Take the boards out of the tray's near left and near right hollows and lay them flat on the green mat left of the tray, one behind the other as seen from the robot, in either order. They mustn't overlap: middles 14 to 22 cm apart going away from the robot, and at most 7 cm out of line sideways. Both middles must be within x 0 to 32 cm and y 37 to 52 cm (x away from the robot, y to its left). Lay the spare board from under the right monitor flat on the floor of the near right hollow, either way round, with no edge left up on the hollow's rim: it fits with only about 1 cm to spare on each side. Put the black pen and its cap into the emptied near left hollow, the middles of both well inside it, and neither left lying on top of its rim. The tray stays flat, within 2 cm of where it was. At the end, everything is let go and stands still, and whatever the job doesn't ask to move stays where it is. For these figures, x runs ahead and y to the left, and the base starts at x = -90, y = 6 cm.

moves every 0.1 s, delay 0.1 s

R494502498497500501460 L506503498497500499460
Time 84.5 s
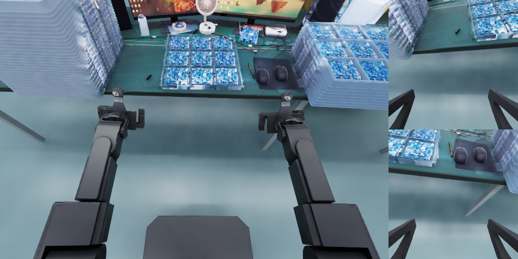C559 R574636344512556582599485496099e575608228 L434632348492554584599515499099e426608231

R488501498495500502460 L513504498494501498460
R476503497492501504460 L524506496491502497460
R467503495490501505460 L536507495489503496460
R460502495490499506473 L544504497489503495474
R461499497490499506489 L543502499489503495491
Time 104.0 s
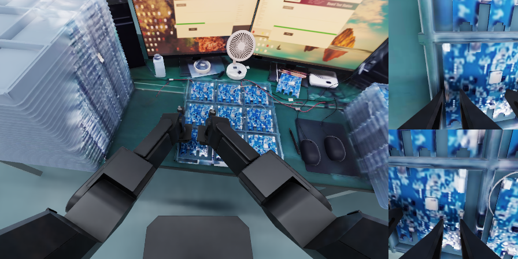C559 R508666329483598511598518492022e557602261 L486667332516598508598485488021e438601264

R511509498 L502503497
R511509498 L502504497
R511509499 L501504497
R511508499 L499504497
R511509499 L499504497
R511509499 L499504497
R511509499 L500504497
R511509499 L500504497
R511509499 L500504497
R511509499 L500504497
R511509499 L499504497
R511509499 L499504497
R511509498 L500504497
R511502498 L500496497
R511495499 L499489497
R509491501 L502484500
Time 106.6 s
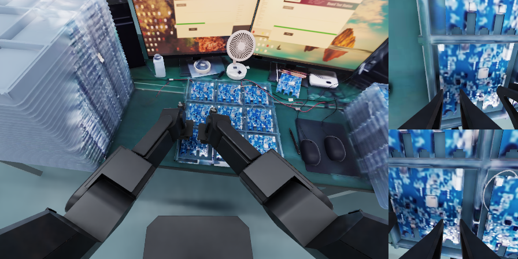C559 R508664328483598509598518491022e558602262 L487662333518598508598483489021e438601264

R506498505 L498499499
R509499505
R505500502
hold
hold
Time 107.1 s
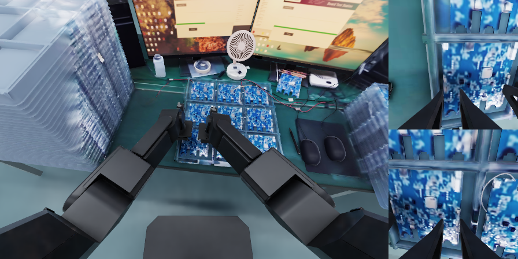C559 R510663329485598510598516491022e559601263 L486662333517598508598484489021e437601264

hold
hold
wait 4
R500501499 L500503499
R500502499 L501506498
R500504499 L501507497
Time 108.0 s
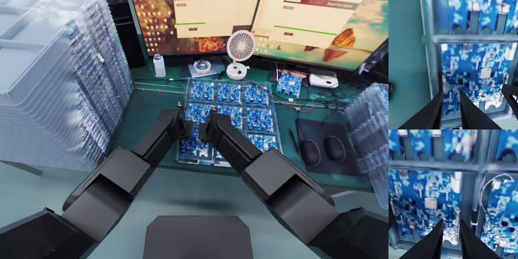C559 R510663329485598511598516491022e559601263 L486662333517598509598484489021e437601264

R500505498 L501507496
R500506498 L501509496
R500506498 L500510495
R500506498 L499509495
R500505498 L499508496
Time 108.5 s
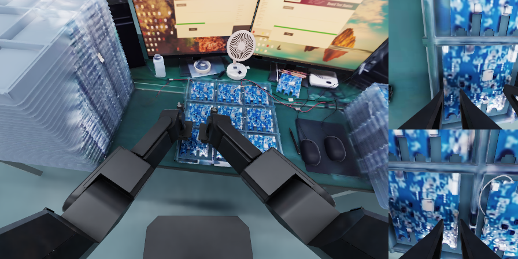C559 R510665329486598511598516491022e559601263 L486663333517598510598484489021e437601264

R500505498 L498509496
R500505498 L497508496
R500505497 L497508496
R500505498 L497509497
R499506497e502499502 L498510497
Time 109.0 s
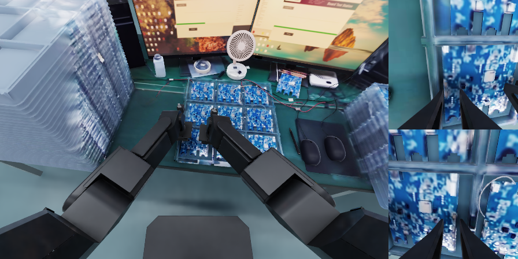C559 R511666329485598511598516492022e559601263 L486665333518598510598484488021e437601264

R499507497e501499503 L498509497
R501506500 L500508497
R502508500 L502509498
R502507498 L501508497
R502507496 L500506497
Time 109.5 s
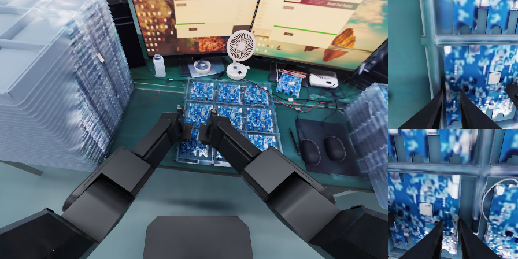C559 R510667330484598512598517491022e559600264 L486667333518598510598484488021e437601264

R501507495 L500505498
R501507496 L500505498
R501507496 L500505498
R501507496 L500505498
R501507496 L499504498
R501506496 L498504498
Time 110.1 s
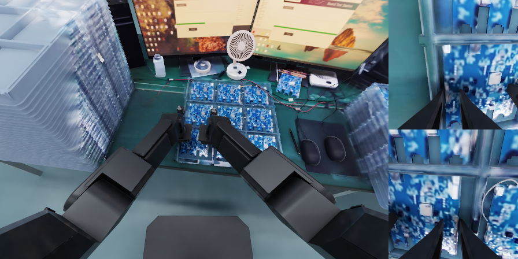C559 R510667330484598512598517492022e559600265 L486667333518598509598484488021e437601265

R501506495 L499503498
R501507496 L498504498
R501506495 L499503498
R501506496 L499503498
R501506496 L499503498
R501506496 L499503498
R501506496 L498503498
R501506496 L499503498
R499504498 L501503499
R496503500 L503502499
R497503500 L502503499
R496503499 L503502498
R494502497 L505502498
R492502496500499501500 L506502497
